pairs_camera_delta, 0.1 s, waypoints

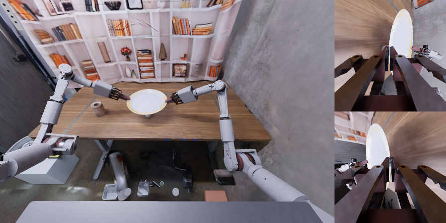R 4 -65 733, -75 18 64, 57 65 49, 3. L -262 -84 748, 80 32 50, 59 -56 -59, 3. Base. Head 0 42. Camera 570, 0 -75 -66

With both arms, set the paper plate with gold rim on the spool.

R: position x=-1 y=+2 z=+2 rotation rx=+0.6 ry=-0.2 rz=+0.1 grip=-3 | L: position x=+0 y=+2 z=+2 rotation rx=-0.1 ry=-0.1 rz=-0.1 grip=-3 | base forward=+0 left=+0 turn_left=+0.0 | head pan=+0.0 tilt=-0.1
